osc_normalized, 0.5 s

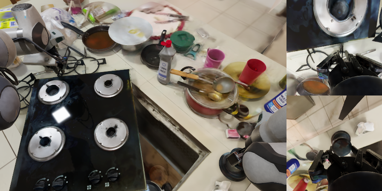R 335 -342 74, -1 -1 -100, -36 93 -1, 79. L 745 449 41, 0 0 -100, -1 100 0, 30. Camera 148 2 748, 55 2 -84, 4 -100 0

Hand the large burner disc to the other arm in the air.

[0.000, -0.004, 0.000, 0.000, 0.000, 0.000, -0.47, 0.000, 0.000, 0.000, 0.000, 0.000, 0.000, 0.40]
